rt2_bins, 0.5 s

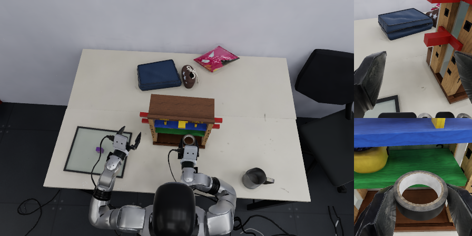R 307 -48 162, 98 -4 -20, -4 -100 0, 51. L 342 195 161, 94 -30 -13, -31 -95 0, 71. Camera -18 10 1096, 42 -1 -91, 3 -100 2

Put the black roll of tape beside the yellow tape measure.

0 158 126 129 128 127 128 125 128 128 128 128 128 128 38
